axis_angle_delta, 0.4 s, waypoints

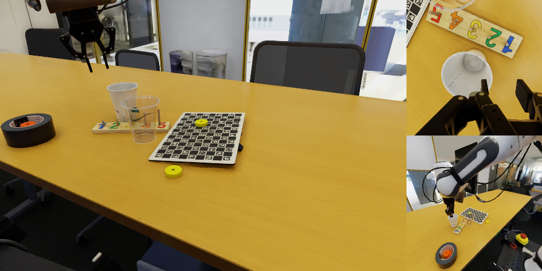R 582 173 174, 9 -9 -99, -69 71 -13, 40. Camera -6 -369 332, 83 34 -44, 37 -93 -1

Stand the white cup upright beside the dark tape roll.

position: 2.2 0.0 -1.4; rotation: -0.09 -0.04 1.00 1.1; gripper: 4.0
